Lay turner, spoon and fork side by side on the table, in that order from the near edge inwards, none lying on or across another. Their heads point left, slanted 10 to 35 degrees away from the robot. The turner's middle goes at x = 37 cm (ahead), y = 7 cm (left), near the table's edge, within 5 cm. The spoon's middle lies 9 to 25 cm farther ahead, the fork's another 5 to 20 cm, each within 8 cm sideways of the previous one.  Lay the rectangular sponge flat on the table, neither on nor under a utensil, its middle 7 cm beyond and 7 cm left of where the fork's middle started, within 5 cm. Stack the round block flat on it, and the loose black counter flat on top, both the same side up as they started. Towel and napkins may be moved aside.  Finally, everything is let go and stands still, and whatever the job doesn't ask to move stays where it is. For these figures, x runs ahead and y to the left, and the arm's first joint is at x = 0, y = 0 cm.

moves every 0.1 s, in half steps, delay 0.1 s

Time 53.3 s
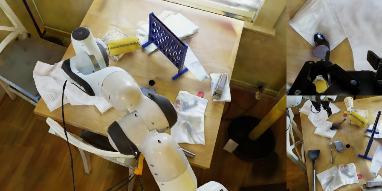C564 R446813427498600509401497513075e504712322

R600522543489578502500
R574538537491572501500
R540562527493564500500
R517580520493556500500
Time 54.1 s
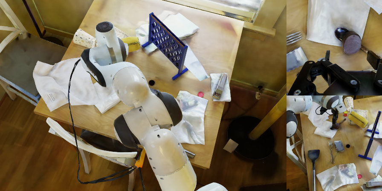C564 R465824433500600499428500569075e508718328

R492514514
R493508511
R495510510
R495512508
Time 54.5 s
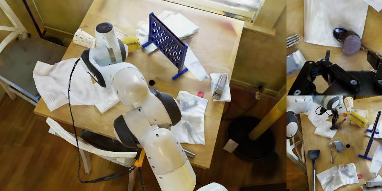C564 R465825434500600499430500572075e507720329

R497512507
R498512504
R498506504
hold
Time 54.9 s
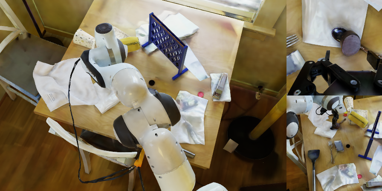C564 R464826435500600500431500572075e507722329

hold
hold
hold
hold
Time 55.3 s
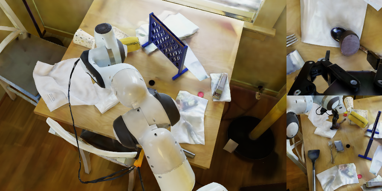C564 R464826435500600500430500572075e507723329

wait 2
R491518501
R481534507
R481558507
R484576508
R488576507
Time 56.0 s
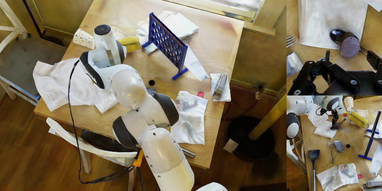C564 R463832435501600499431501572075e506726330

R490566511
R489548513
R489532513
R489518513
